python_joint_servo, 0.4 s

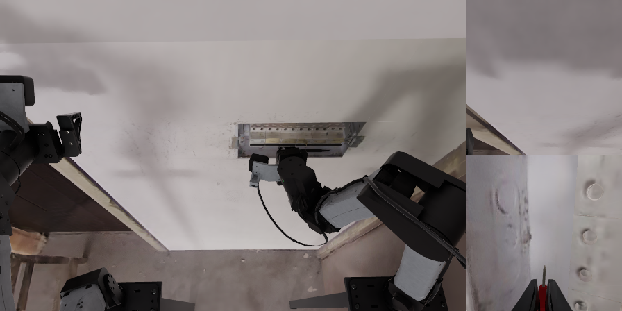R joints 45 112 32 52 36 -71, 356 -89 34, 92 10 -38, 38 2 93, 8. L joints 18 52 66 -48 15 11, 278 355 309, 84 0 -54, -1 -100 -1, 98. Camera -23 42 790, 42 0 -91, -2 -100 -1
right.servo_j([0.794, 1.947, 0.559, 0.900, 0.621, -1.247])
right.gripper.move(0.008)
left.servo_j([0.320, 0.911, 1.148, -0.829, 0.265, 0.186])
left.gripper.move(0.098)

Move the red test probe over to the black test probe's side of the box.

right.servo_j([0.756, 1.960, 0.561, 0.817, 0.552, -1.248])
right.gripper.move(0.002)
